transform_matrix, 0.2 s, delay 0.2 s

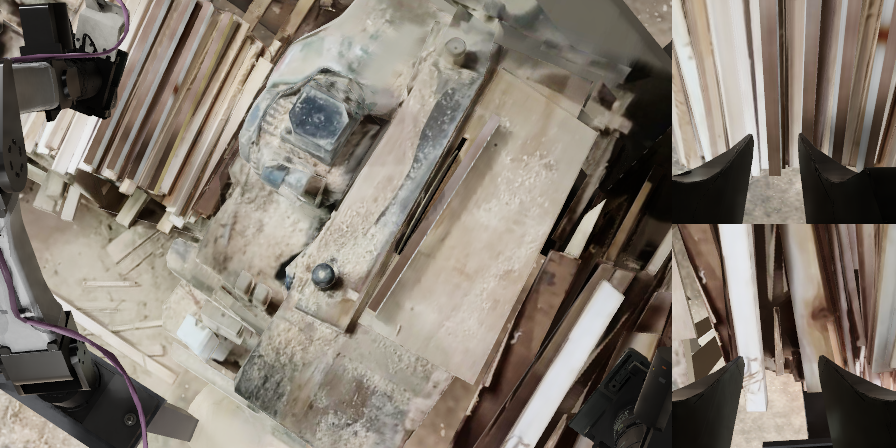R 276 -256 505, 52 -3 -85, -9 -100 -2, 55. L 362 556 263, 52 15 -84, 17 -98 -7, 33. Camera 73 -29 1392, 25 15 -96, 52 -86 0
right matrix: 0.848 -0.090 0.522 0.276 -0.086 -0.996 -0.031 -0.256 0.523 -0.019 -0.852 0.505; gripper: 0.055
left matrix: 0.840 0.168 0.516 0.362 0.106 -0.983 0.148 0.556 0.533 -0.070 -0.843 0.263; gripper: 0.033

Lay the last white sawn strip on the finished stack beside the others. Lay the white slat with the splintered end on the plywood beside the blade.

right matrix: 0.862 -0.080 0.500 0.279 -0.076 -0.997 -0.028 -0.243 0.501 -0.014 -0.865 0.487
left matrix: 0.818 0.150 0.556 0.371 0.082 -0.986 0.145 0.536 0.569 -0.074 -0.819 0.336; gripper: 0.034
